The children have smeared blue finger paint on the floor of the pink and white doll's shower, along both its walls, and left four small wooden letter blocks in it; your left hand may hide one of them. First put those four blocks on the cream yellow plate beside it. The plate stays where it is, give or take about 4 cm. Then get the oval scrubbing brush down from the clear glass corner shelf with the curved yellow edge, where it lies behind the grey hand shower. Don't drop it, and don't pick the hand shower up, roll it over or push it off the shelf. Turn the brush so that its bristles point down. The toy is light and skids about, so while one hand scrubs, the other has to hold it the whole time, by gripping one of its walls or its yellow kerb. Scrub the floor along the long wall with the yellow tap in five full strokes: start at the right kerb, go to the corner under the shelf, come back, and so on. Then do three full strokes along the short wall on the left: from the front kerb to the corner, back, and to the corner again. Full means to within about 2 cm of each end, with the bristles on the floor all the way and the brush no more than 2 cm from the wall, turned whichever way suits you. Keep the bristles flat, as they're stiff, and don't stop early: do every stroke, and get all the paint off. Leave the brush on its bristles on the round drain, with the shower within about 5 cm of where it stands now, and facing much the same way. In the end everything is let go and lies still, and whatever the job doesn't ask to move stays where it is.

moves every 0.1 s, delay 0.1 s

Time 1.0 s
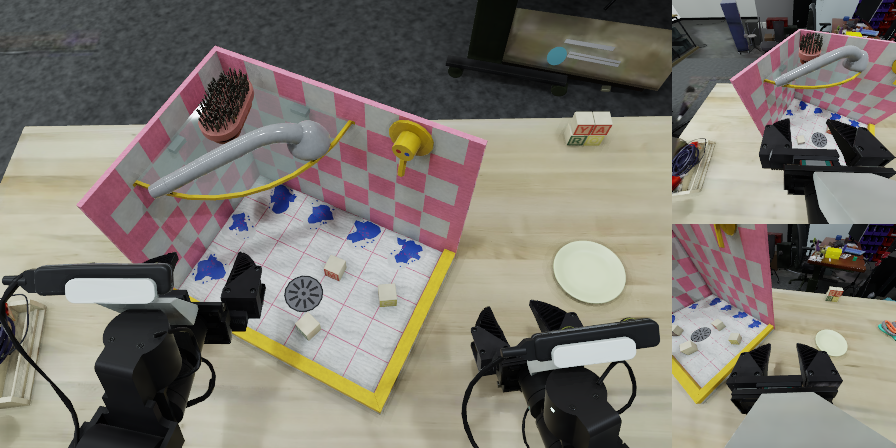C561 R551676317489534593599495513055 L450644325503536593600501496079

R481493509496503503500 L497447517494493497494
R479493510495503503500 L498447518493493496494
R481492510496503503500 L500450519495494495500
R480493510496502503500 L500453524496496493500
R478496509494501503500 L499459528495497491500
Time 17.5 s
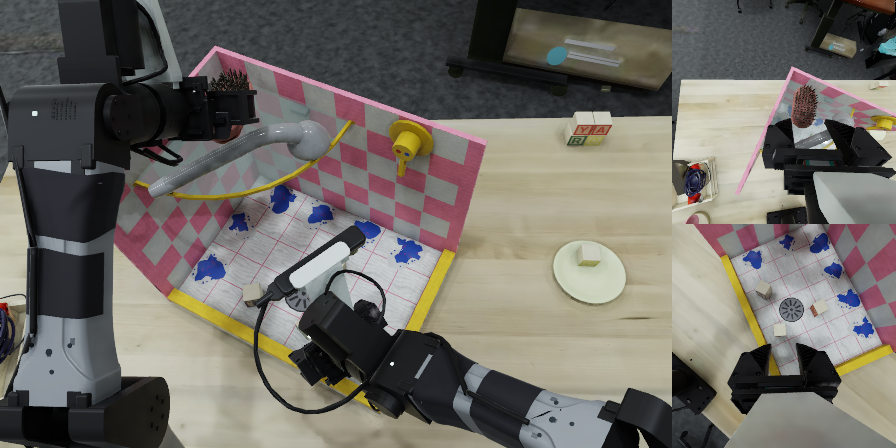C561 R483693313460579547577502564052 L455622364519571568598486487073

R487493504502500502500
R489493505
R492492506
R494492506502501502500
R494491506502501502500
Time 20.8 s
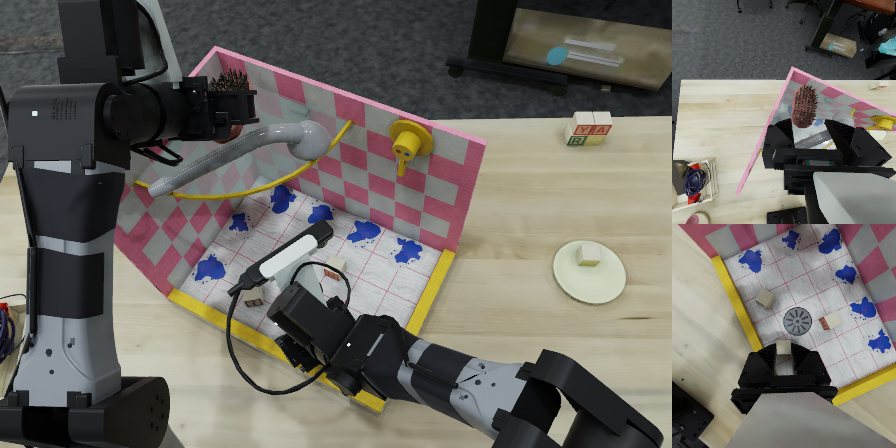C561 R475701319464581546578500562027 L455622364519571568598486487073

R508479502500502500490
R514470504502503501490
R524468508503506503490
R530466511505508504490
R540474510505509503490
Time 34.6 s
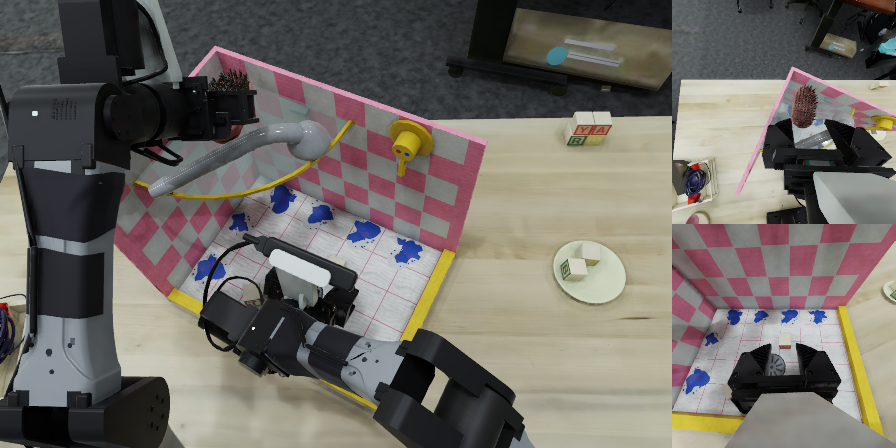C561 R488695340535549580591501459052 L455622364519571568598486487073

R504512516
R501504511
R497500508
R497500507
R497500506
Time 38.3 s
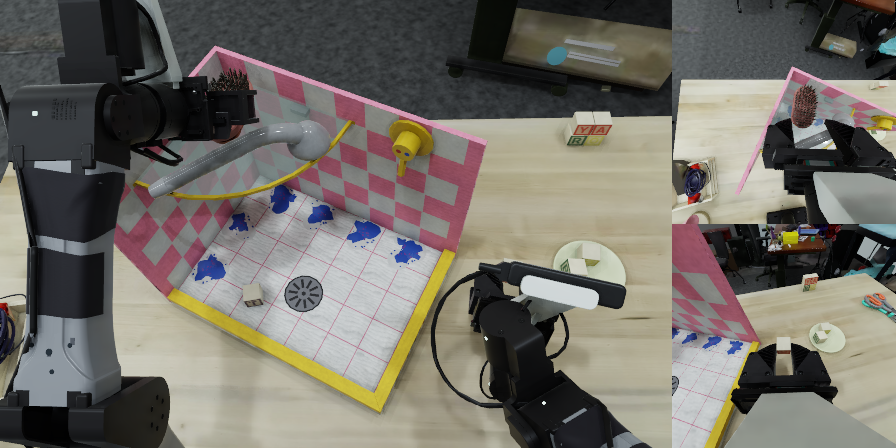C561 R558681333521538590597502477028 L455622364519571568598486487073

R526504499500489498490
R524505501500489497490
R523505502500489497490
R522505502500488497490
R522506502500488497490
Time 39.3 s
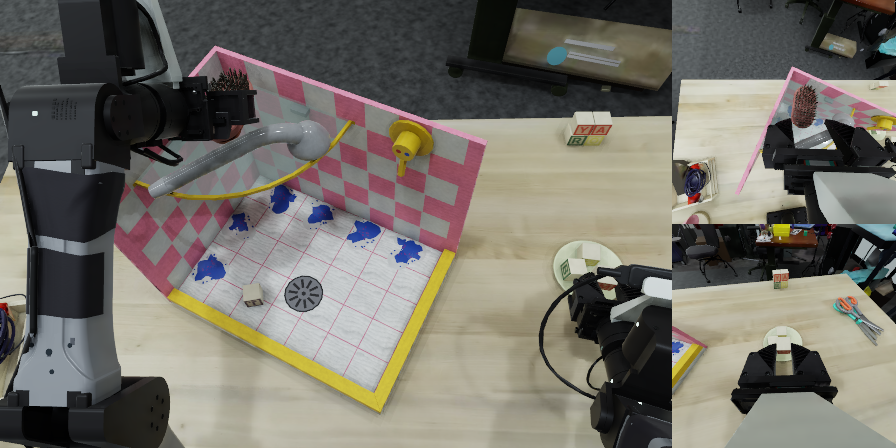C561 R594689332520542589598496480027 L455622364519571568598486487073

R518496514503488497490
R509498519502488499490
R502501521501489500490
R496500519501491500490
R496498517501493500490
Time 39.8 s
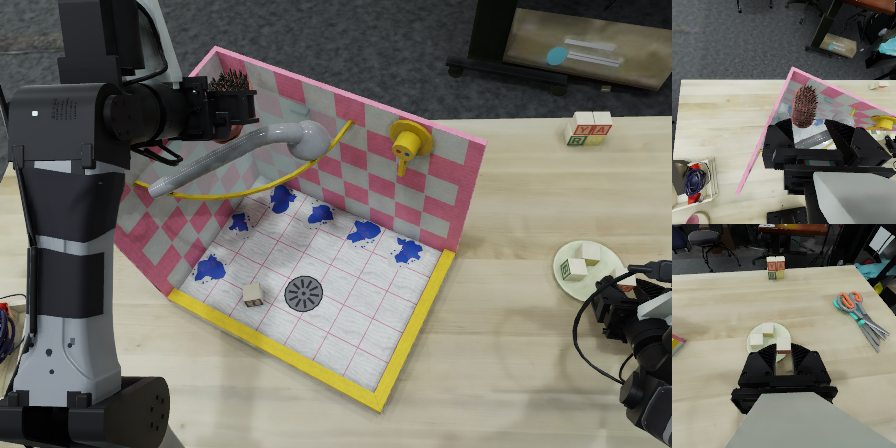C561 R603696334512547587599497488027 L455622364519571568598486487073

R497496516502494500490
R496497515502495500490
R495497513502495501490
R495496513502496501490
R495494512502496500490
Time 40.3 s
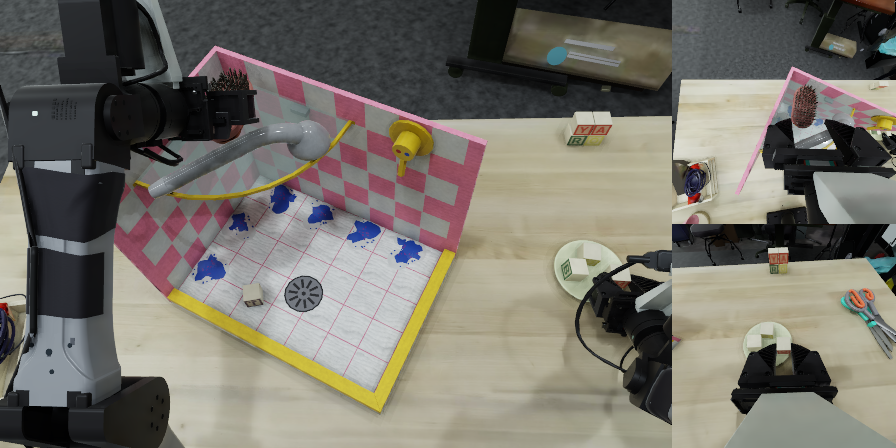C561 R603700338509550586600498491027 L455622364519571568598486487073

R495497510501496501490
R495499510501496501490
R494500509501496501490
R493499507501497501490
R493498505
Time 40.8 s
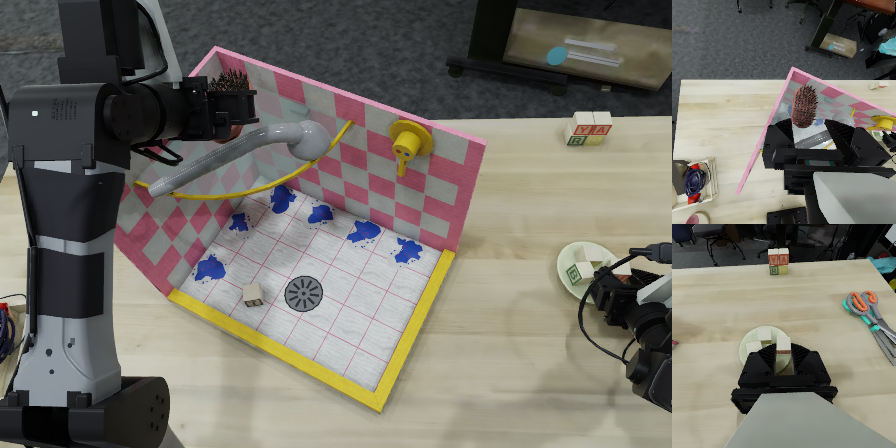C561 R604701340508550586600499492027 L455622364519571568598486487073

R493498504
R493498504
R493498504
R493498504
R494498503
R496498502
R498498501
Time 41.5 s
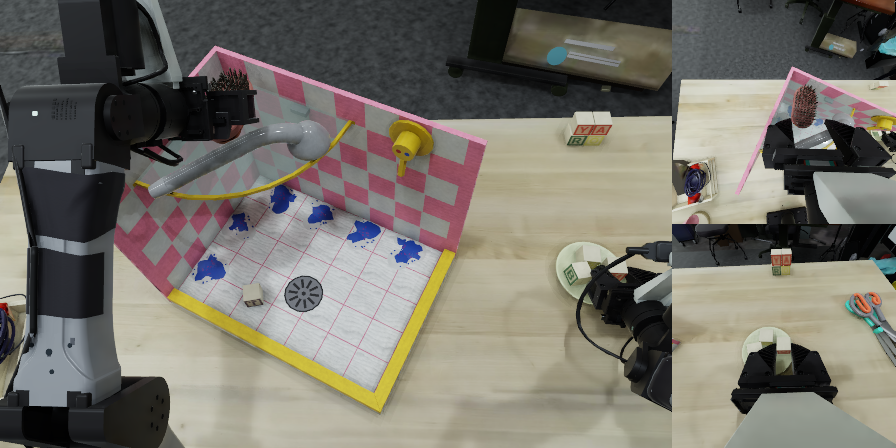C561 R603701341506550586600499493027 L455622364519571568598486487073

R499498501
R500498501
R500498501
R500498501
R500498501
R500498501
R500498501
R500498501
R501498501
hold
R501498501500500500517
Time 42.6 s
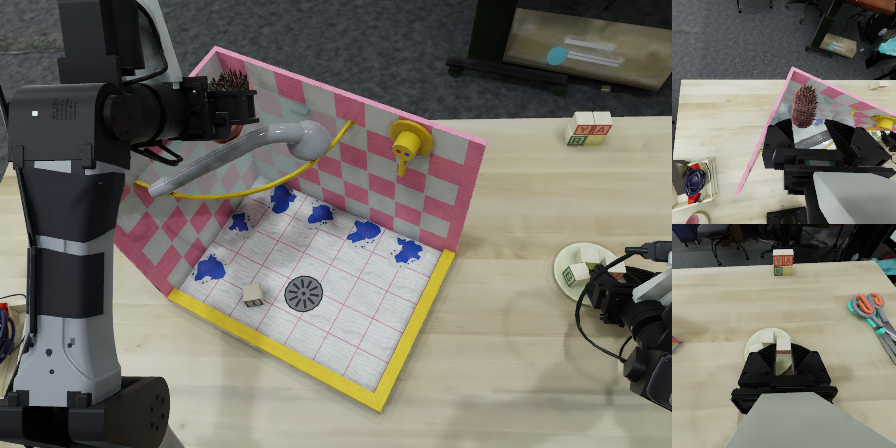C561 R602701341505550587600499494027 L455622364519571568598486487073

R500499500500500500517
R500499500500500500511
hold
hold
hold
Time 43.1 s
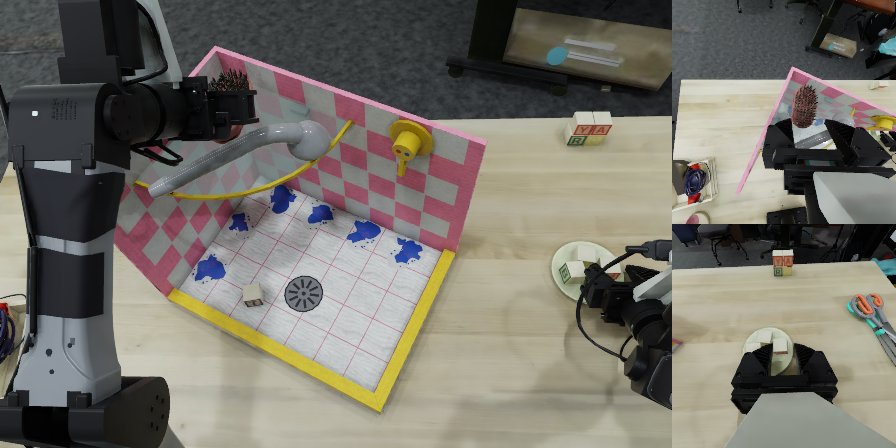C561 R603700342505550587600499494043 L455622364519571568598486487073

R500495499
R500491498
R501477499
R502463500503500498500
R500456501505500497500
R497457501505500497500
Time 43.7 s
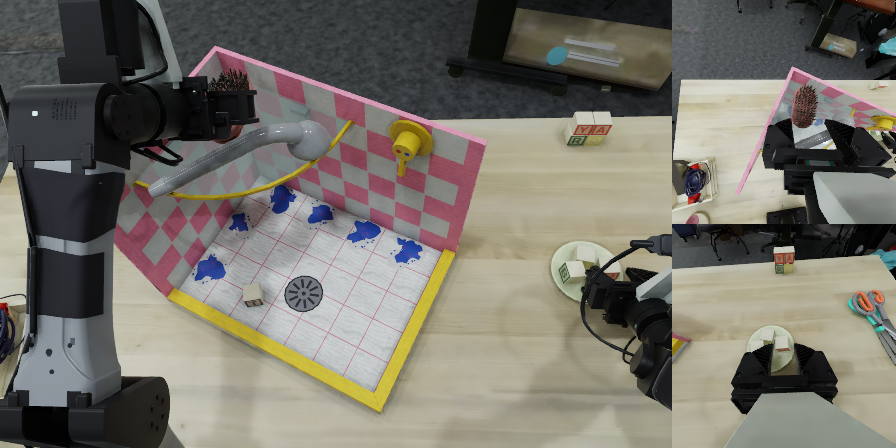C561 R601696340504553585600501494043 L455622364519571568598486487073

R484470499503499498500
R474481499501499499500
R468490497500500499500
R467498493498502499500
R466505489496503500500
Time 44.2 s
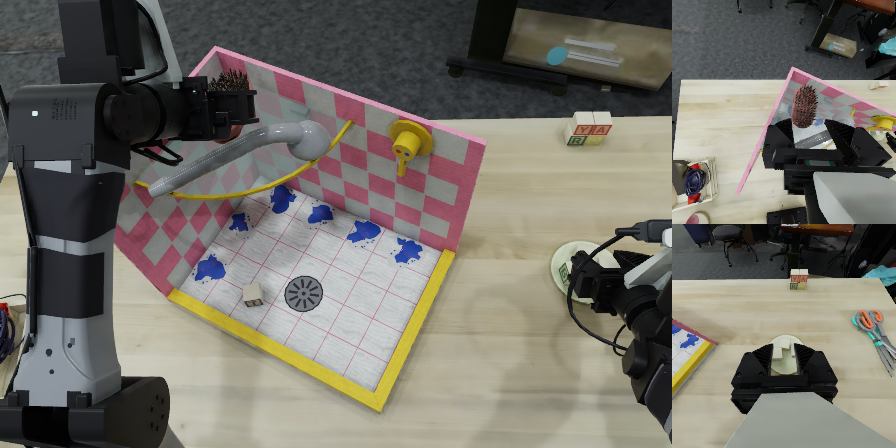C561 R590685341499549587600500501043 L455622364519571568598486487073

R467511487495504500500
R469511487495505500500
R470511487495505500500
R471510487495506500500
R472510487496506499500
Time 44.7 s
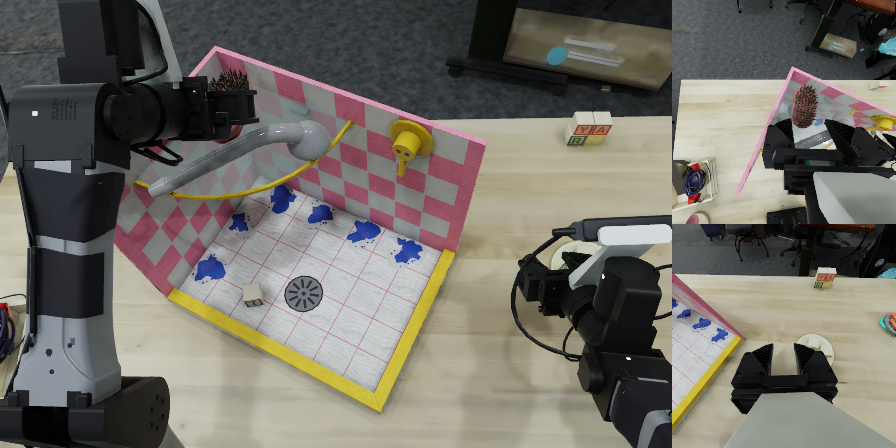C561 R570684340494553585600501507043 L455622364519571568598486487073

R473510488496506499500
R474509488496507499500
R475509489496507499500
R475504493498507499500
R474501496499507499505
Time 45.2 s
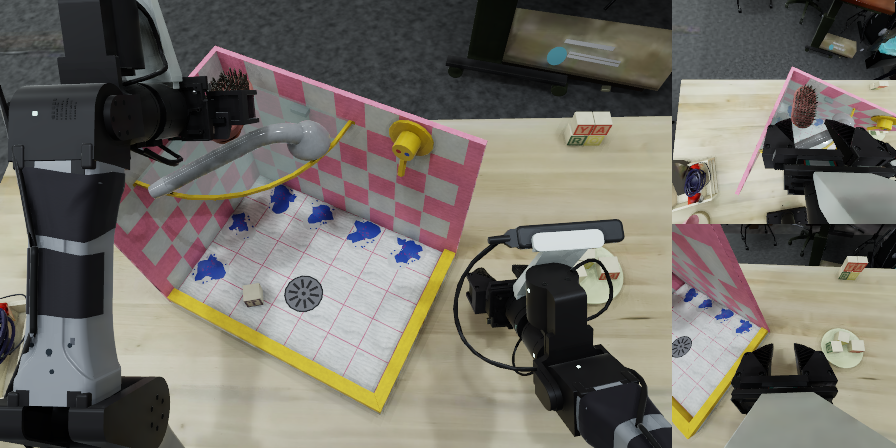C561 R551687336491558581599502510043 L455622364519571568598486487073

R473499498499507499505
R472498500499507499500
R472498500499507499500
R472498501500507499500
R471498500500506499500
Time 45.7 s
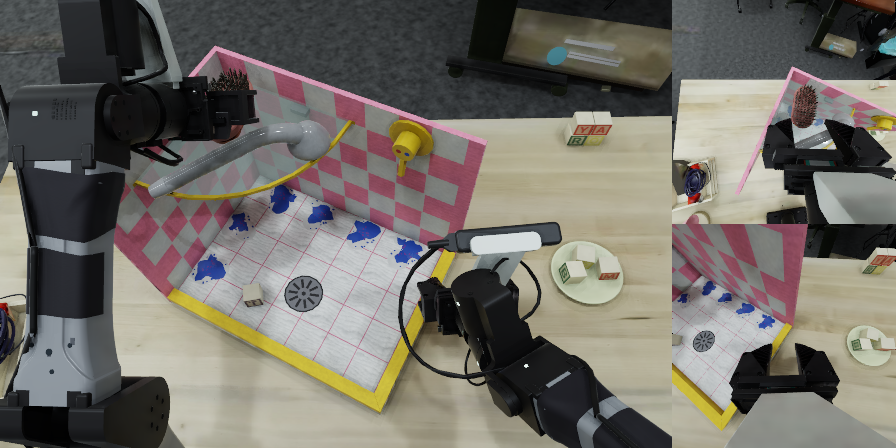C561 R533688333489561578599502512048 L455622364519571568598486487073

R471497501500506500500
R470497501500506500500
R469497501500506500500
R468498501500505499500
R468498501501505500500
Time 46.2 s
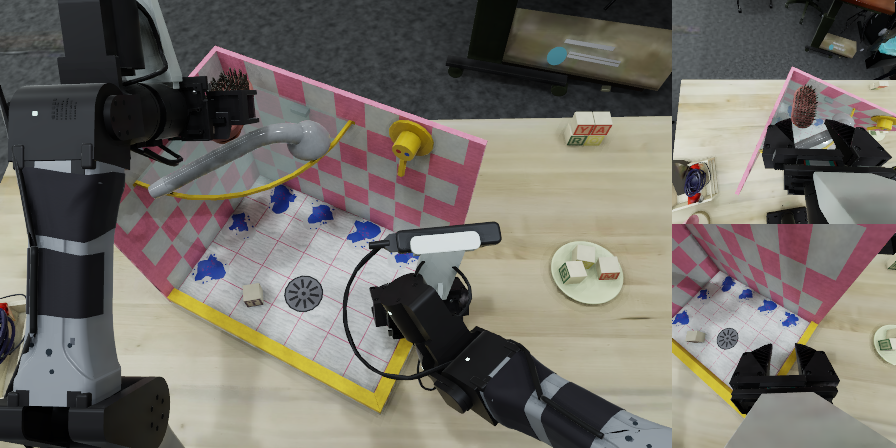C561 R516688331488565575599503513048 L455622364519571568598486487073

R468498501501505500500
R468499501501505499500
R467499501501504499500
R466499501501504500500
R466499501501504500500
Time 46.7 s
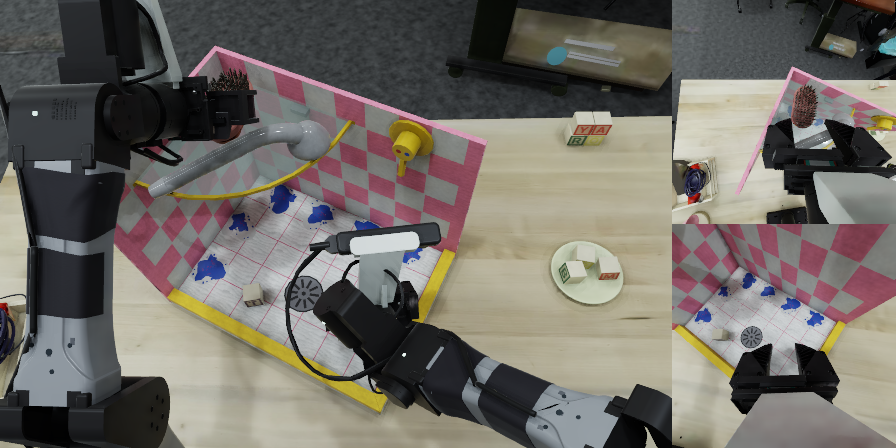C561 R498688329486567573599504515048 L455622364519571568598486487073

R466499502501504500505
R465499501501503499505
R465500501500503499500
R464500501501503499500
R464500502501503500500
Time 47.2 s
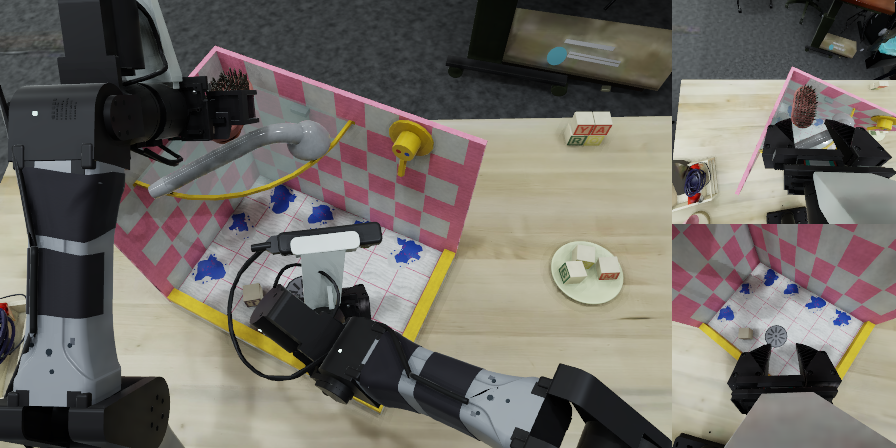C561 R480688328484570570598506517052 L455622364519571568598486487073

R464501501501503500500
R466502502501503499500
R469504502502503498500
R478504504503504498500
R483506505504504498500
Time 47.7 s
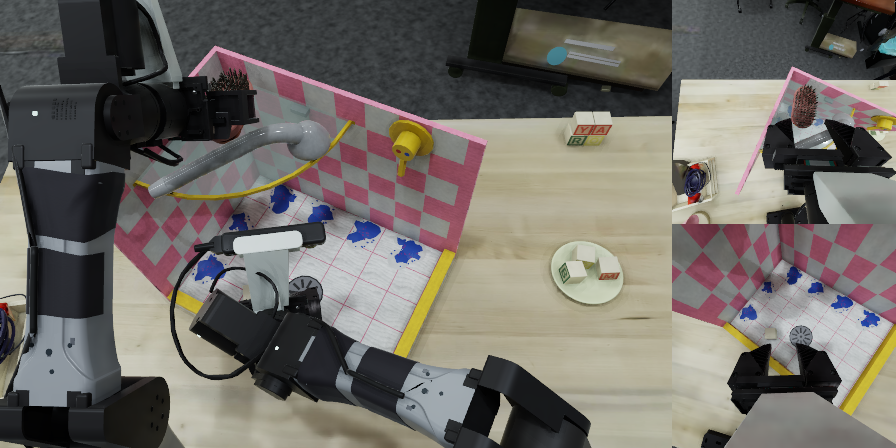C561 R463688326482572568598507518052 L455622364519571568598486487073

R488506506504505497500
R490507506504505497500
R492507506505505497500
R495507506505504497500
R498506506504504496500
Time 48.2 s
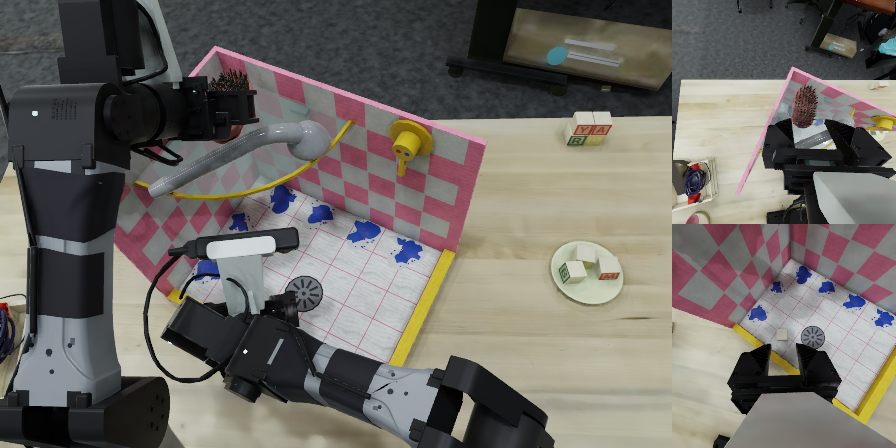C561 R456689326483571568598507517052 L455622364519571568598486487073

R498506506504504496500
R497505507504504497500
R496506506505504497500
R499507506504504496500
R502507506504503496500
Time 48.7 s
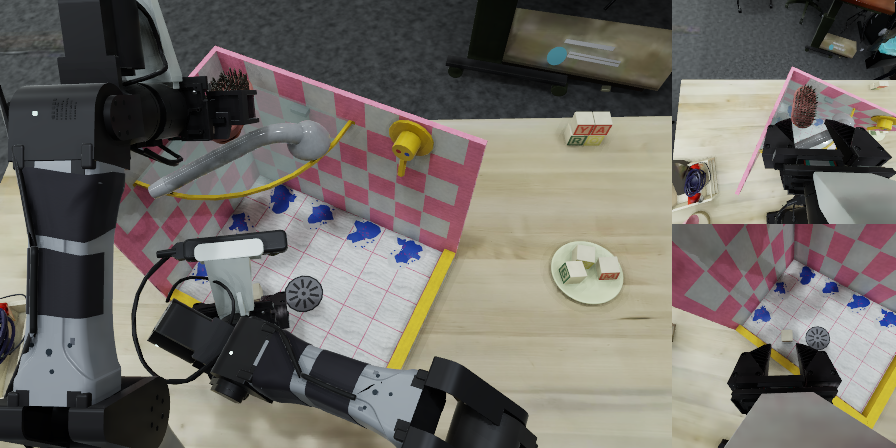C561 R453689326484571569599506516052 L455622364519571568598486487073

R504506506504503497500
R504504507504503497500
R505505506504503497500
R504505507504503497500
R504505505503503498500
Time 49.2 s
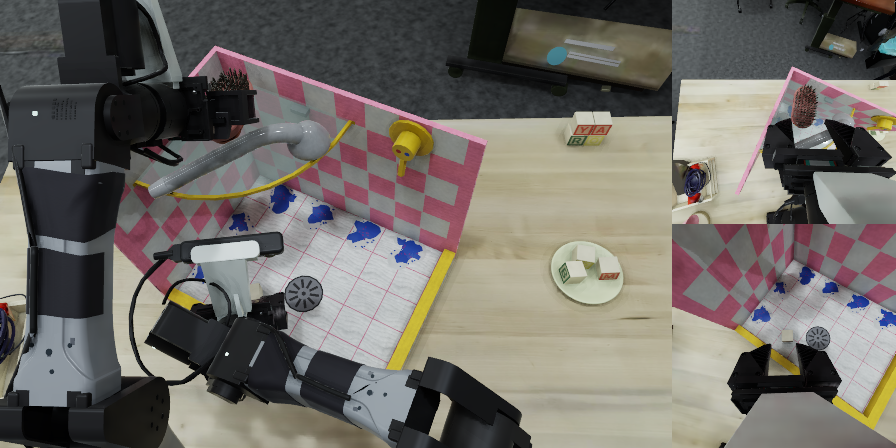C561 R453690327486570570599505515052 L455622364519571568598486487073

R502503503502502499500
R500500502
hold
hold
hold
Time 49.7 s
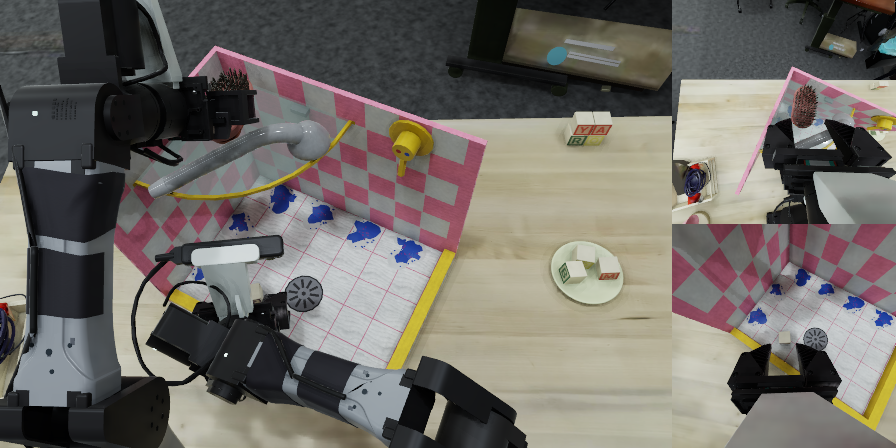C561 R454691328489569572599502513052 L455622364519571568598486487073

hold
R499504502500502500500
R500508505499504499500
R501517509499508498500
R504523513498512497500
R505525516498514498500
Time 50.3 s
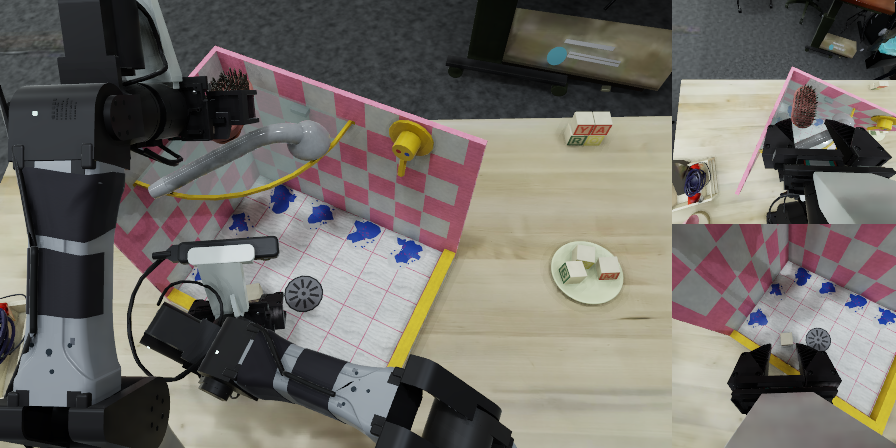C561 R453694329493569572600501509052 L455622364519571568598486487073

R505522516499514499500
R505512513500511500500
R506504512501508501500
R507499510501506501500
R508498509501504500500
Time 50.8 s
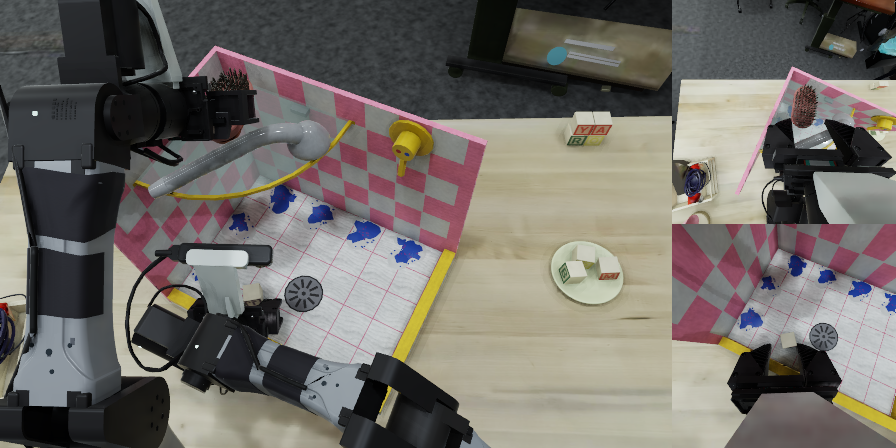C561 R452701331502571571600499497052 L455622364519571568598486487073

R508500507
R509502506
R508502506500502499465
R508502506499502498465
R508502505499502498484
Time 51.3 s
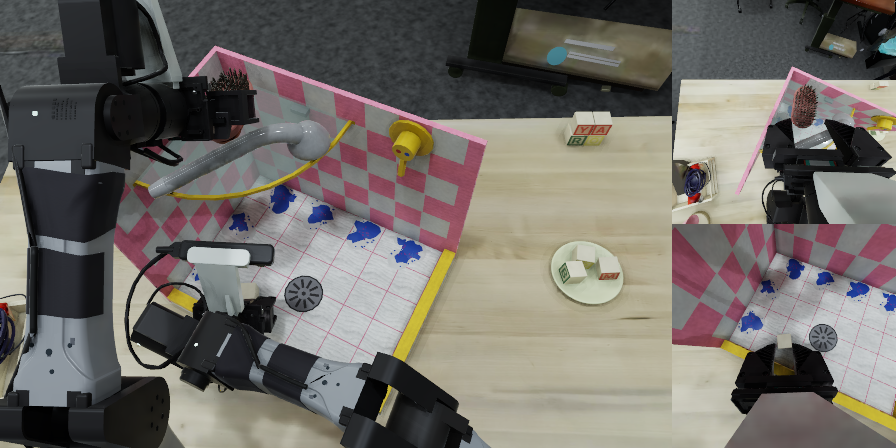C561 R452700332503570571600500495031 L455622364519571568598486487073

R505502503499501499490
R502502501500500500490
R500502499500500500490
R501496498
R502490498
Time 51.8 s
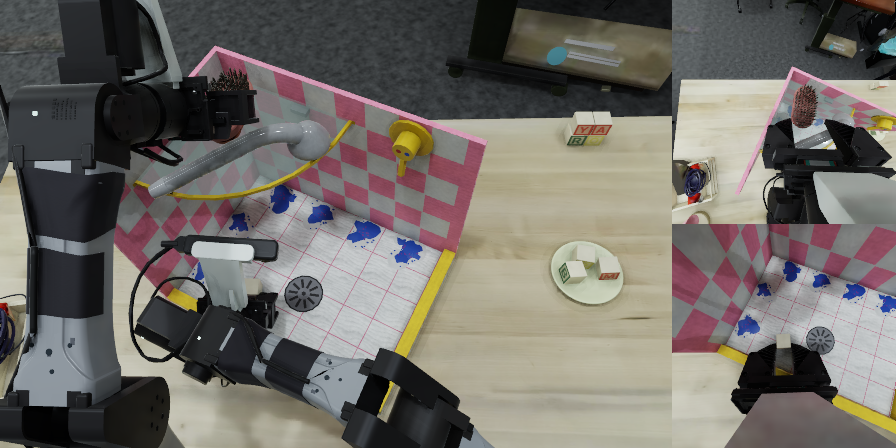C561 R454700334505570571600500494028 L455622364519571568598486487073

R509481498
R514473499
R526472499501499501490
R535470500
R540470500502498502490
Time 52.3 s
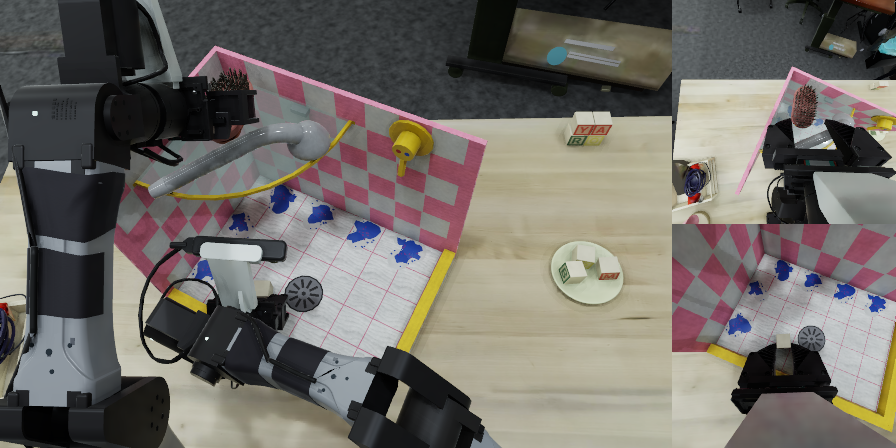C561 R460700333508570571600497493028 L455622364519571568598486487073

R541470499503498502490
R541473497503497501490
R541476497502497500490
R542478498502497499490
R542478499502497500490
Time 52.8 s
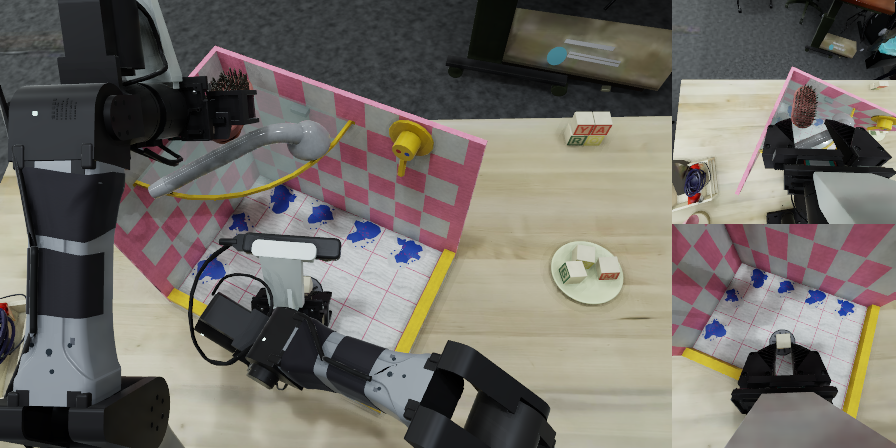C561 R477696332508569572600497492028 L455622364519571568598486487073

R542479498502497500490
R541479497502497500490
R540481497502496500490
R540483496502496500490
R541484496502496500490
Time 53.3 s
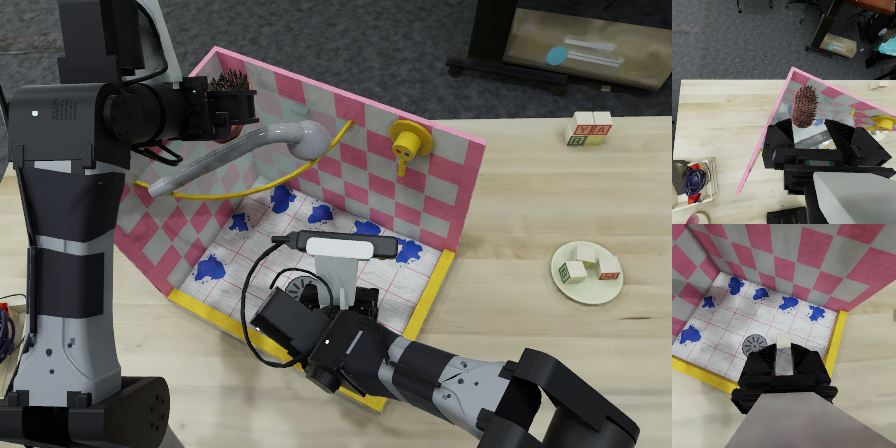C561 R495692332509566574600497491028 L455622364519571568598486487073

R540485495501495500490
R539486495501495500490
R538487495501495500490
R538489495501495499490
R538490495501495499490
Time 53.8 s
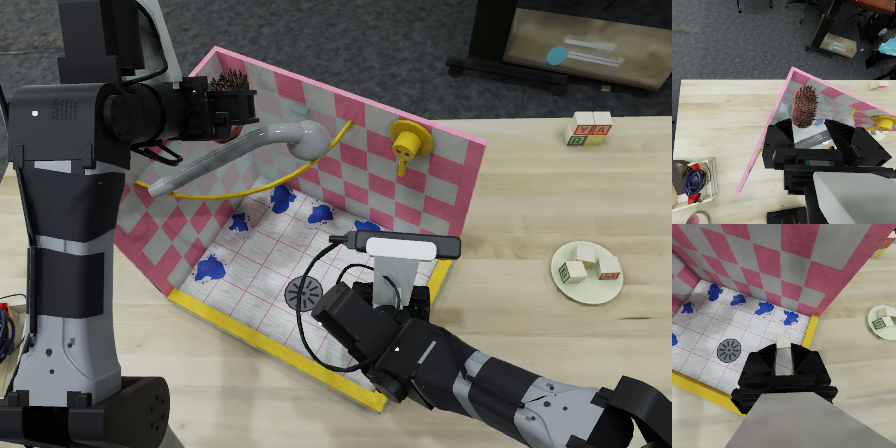C561 R514689331510564576599496490028 L455622364519571568598486487073

R538492495500495499490
R538494494500494499490
R537496494501494500490
R536498494501494499490
R535500494500494499490
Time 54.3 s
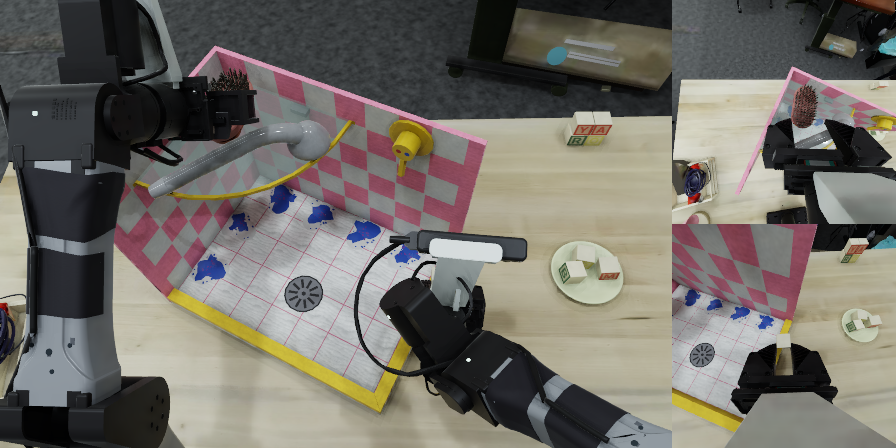C561 R532687330511562577599496489028 L455622364519571568598486487073

R534501494500494499490
R534501494500493499490
R533500494500493499490
R532501494501492499490
R530501495501491500490
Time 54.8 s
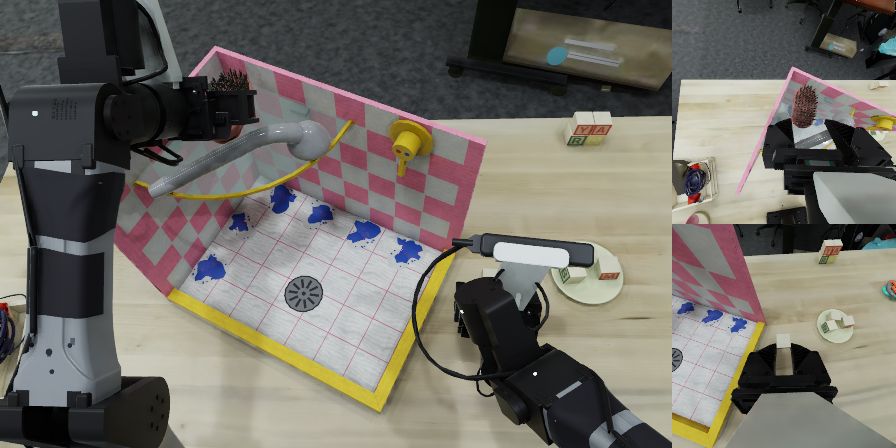C561 R551687329515561578599495486028 L455622364519571568598486487073

R529502495501491499490
R527502495501490499490
R526502495501490499490
R526502496501490499490
R524501497501489500490
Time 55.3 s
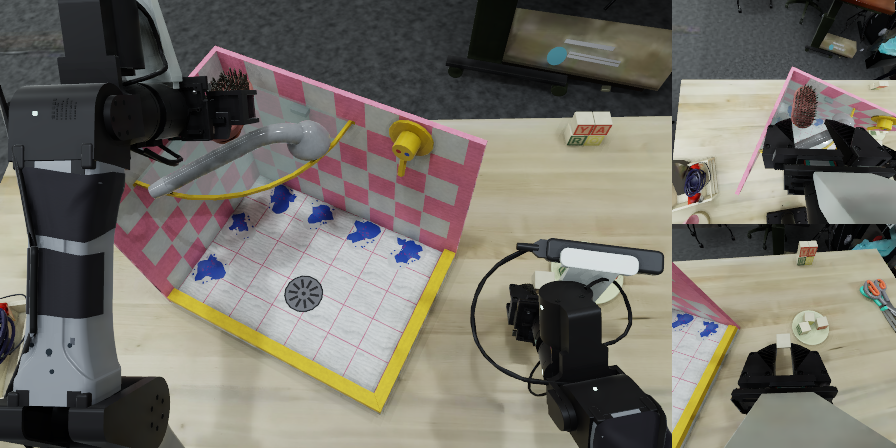C561 R571688328518560578598494483028 L455622364519571568598486487073

R523501497502488500490
R522500497503488500490
R521500498503487499490
R517502500502487500490
R514506502501487500490
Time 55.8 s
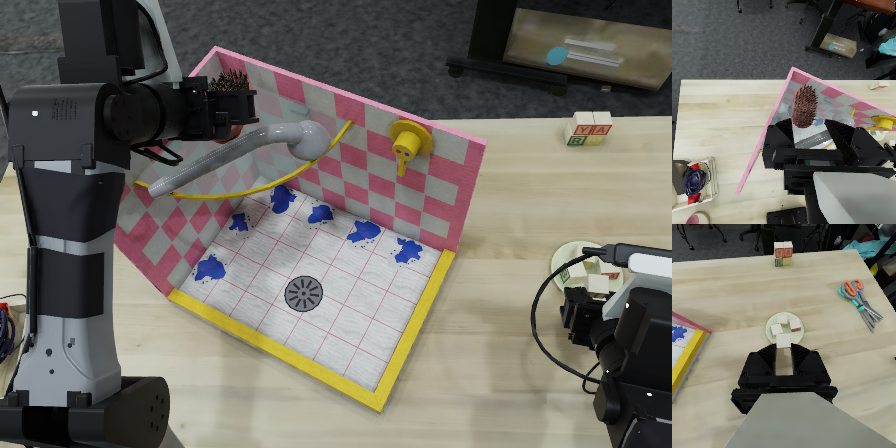C561 R590689326520559578598493480028 L455622364519571568598486487073

R504512509498486502490
R496512515497486503490
R491504516499487503490
R492495519502489502490
R492492519503491501490
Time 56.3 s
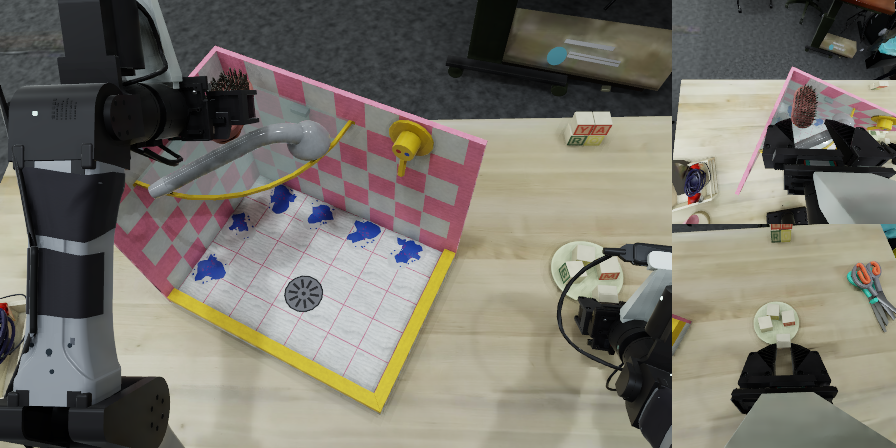C561 R595699326512568572599496487028 L455622364519571568598486487073

R492494519502492502490
R492494516502493502490
R491493516502493502490
R491494512502493501490
R491496511502493502490
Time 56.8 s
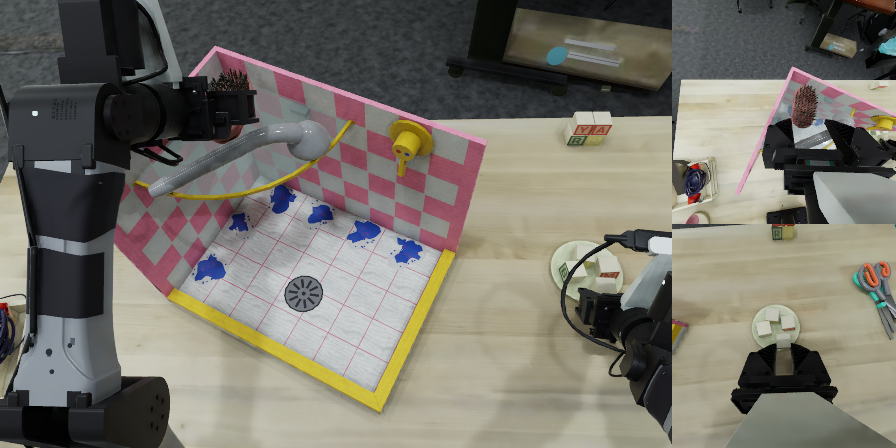C561 R596701330510570571599497488028 L455622364519571568598486487073

R490499510501493502490
R489500510500493502490
R489498508501493502490
R488496506501493502490
R488496504502494502490
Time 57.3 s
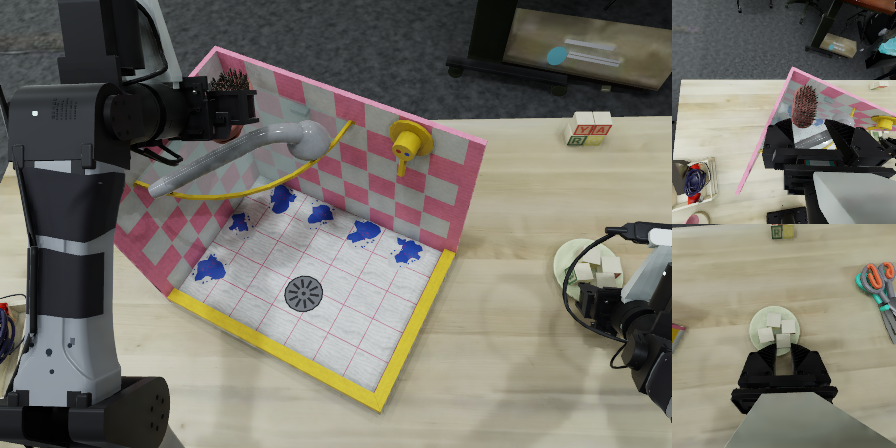C561 R597702332509571570599498489028 L455622364519571568598486487073

R488496504502494501490
R488497504502494501490
R488497503502494501490
R489497503502494502490
R492497502501496501490
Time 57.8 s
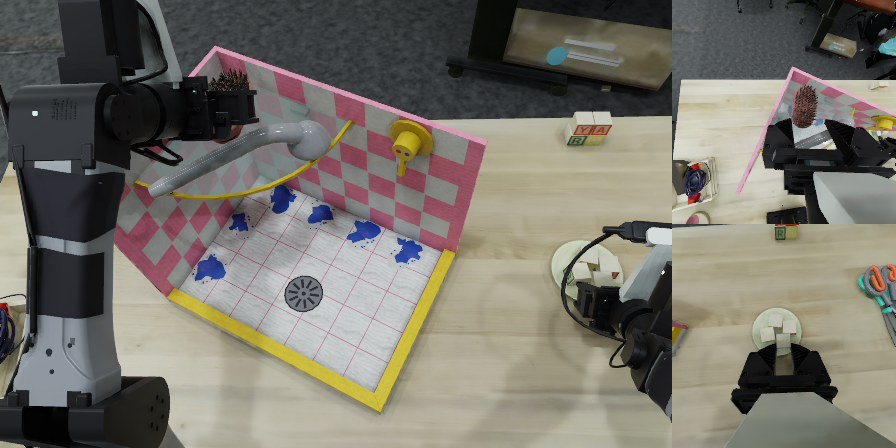C561 R596701333507571570600498491028 L455622364519571568598486487073

R495498501
R497498501
R500497501
R500498501
R501498500
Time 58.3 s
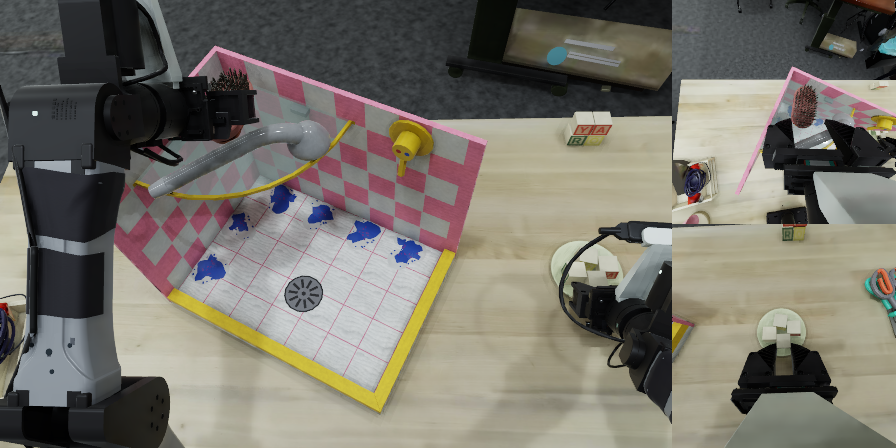C561 R594701333504571571600499495028 L455622364519571568598486487073

R501498501
R501498501
R501498501
R501498500
R501498501
R501498501
R501498501
R499498504 L500503501499500500500
R497498508 L500505503
R498498508 L500511506497500499500
R501498508 L501516509496500499500
R504501505 L501517509495500499500
R504502504 L501516509496500499500
R505503503499503501490 L501512508497500499500
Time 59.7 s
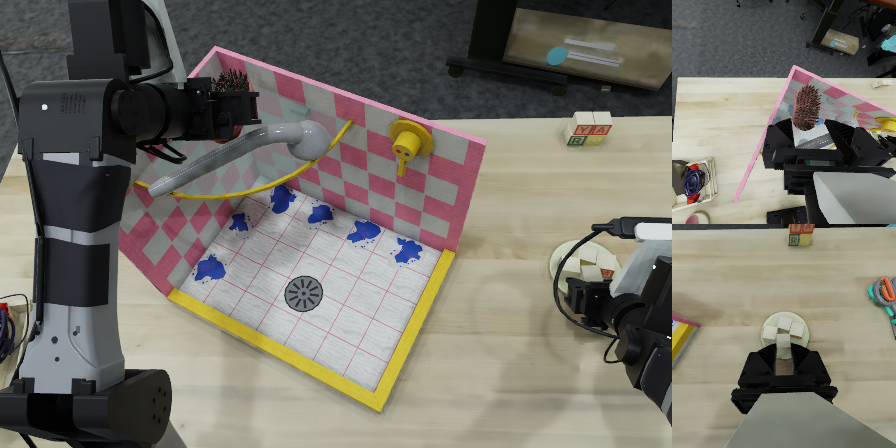C561 R592700335503570571600499497028 L455626366519573565598486487073

R505503503499503501490 L501510506497500499500
R505503502499503501490 L501510507497500499500
R504503502 L501508506
R504503501499503500516 L501506505
R504501501500502500516 L502505505499500499500
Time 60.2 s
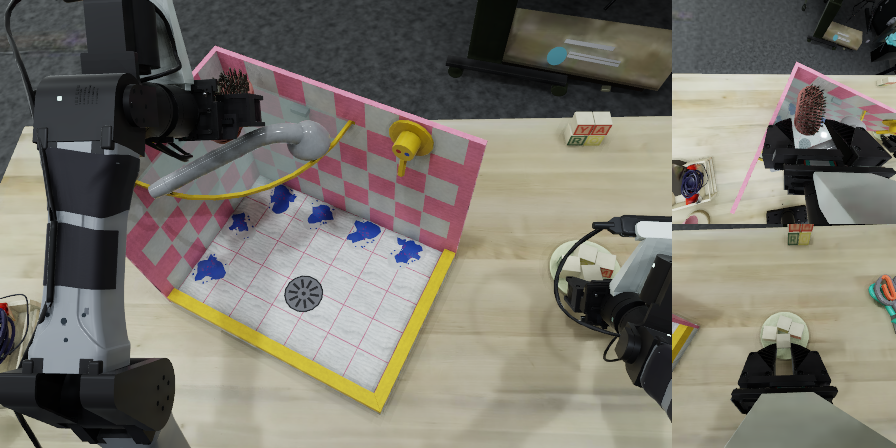C561 R592701335503570571600500496030 L455630368519576562598486488073

R503500501500501500511 L502504504
L501504504
L502503504
L502502504
L502502503
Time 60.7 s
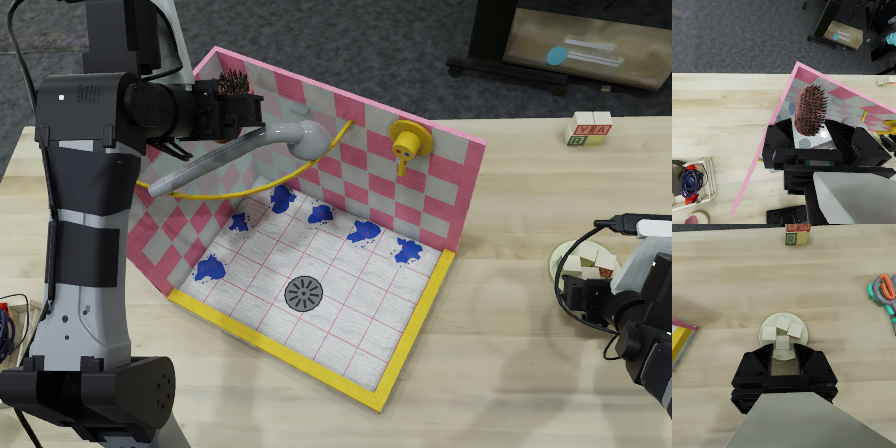C561 R593701336504570571600500495043 L455631368519576562598485488073

L502502503
L501500503
L501499502
L502498501
L501498500
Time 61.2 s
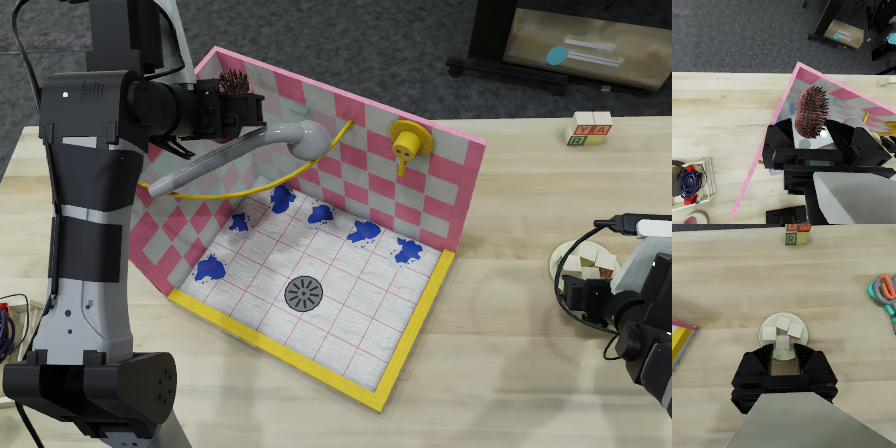C561 R593701336504570571600500495043 L455632369519577561598485489073

L501498500
L501498500
hold
hold
hold
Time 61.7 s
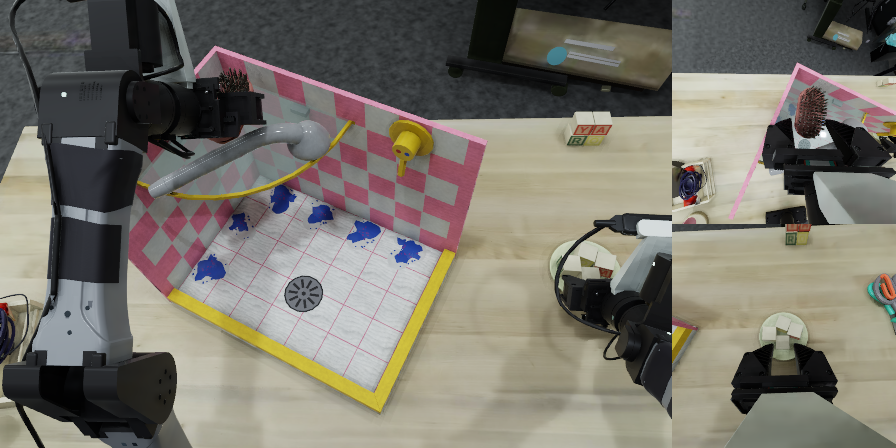C561 R593701336504570571600500495043 L455631369519576562598485488073

hold
R499496499 L500501499499500500472
R500492499 L500501500499500500472
R500481498 L500501500499500500486
R501469499 L500501500500500500486
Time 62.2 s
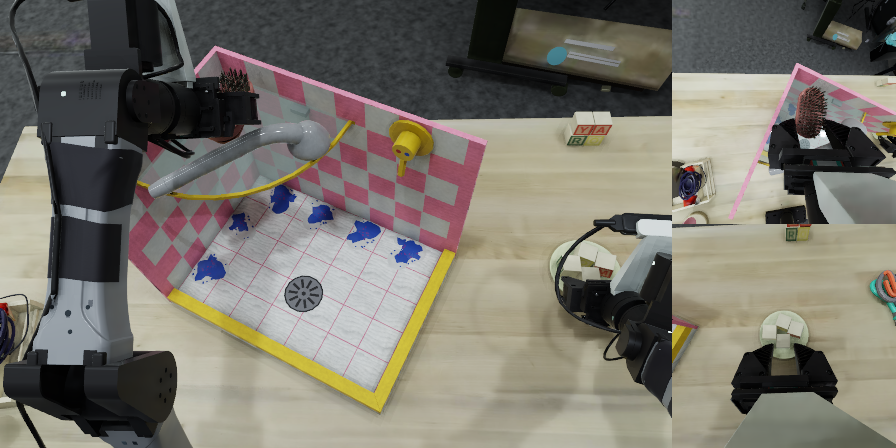C561 R592701335503573569600501495043 L455631369519576562598485488058

R499457500504500499500 L500494498502500500487
R497452501504500500500 L499486496504500500490
R488452499502501506507 L499468493509500500490
R479454498499502511507 L499451490515501501490
R469454497497503516510 L500442487520504501490
